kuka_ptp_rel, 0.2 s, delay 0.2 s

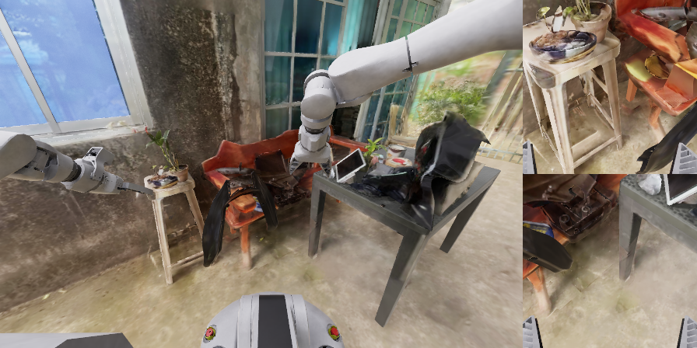R joints 46 -33 -131 -106 170 -3 -60, 385 -144 236, 54 -13 -83, -24 -97 0, 119. L joints 65 62 -9 -93 -47 72 -19, 385 518 165, 71 -6 -70, -9 -100 0, 119. Base. Camera -239 23 549, 89 1 -45, 0 -100 -2

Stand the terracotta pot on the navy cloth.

R: GRIP(119.0)
L: GRIP(119.0)
SET_base({forward 9.9, left 0.4, turn_left -0.11})
